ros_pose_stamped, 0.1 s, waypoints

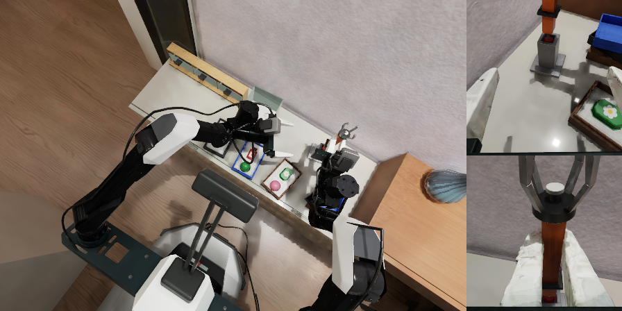R 564 -195 196, 99 15 -7, 15 -99 -1, 18. L 507 -68 142, 41 -87 -26, -90 -43 1, 100. Camera 203 -33 888, 22 13 -97, 50 -87 0
right_pose: {position: {x: 0.5636, y: -0.1953, z: 0.1958}, orientation: {x: -0.731, y: -0.053, z: -0.678, w: 0.053}}
right_gripper: {position: 0.0180}
left_pose: {position: {x: 0.5071, y: -0.0678, z: 0.1420}, orientation: {x: 0.672, y: -0.424, z: 0.512, w: 0.327}}
left_gripper: {position: 0.1000}

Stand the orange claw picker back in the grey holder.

right_pose: {position: {x: 0.5634, y: -0.1933, z: 0.1875}, orientation: {x: -0.735, y: -0.052, z: -0.674, w: 0.055}}
right_gripper: {position: 0.0034}
left_pose: {position: {x: 0.5075, y: -0.0680, z: 0.1425}, orientation: {x: 0.672, y: -0.423, z: 0.512, w: 0.327}}
left_gripper: {position: 0.1010}
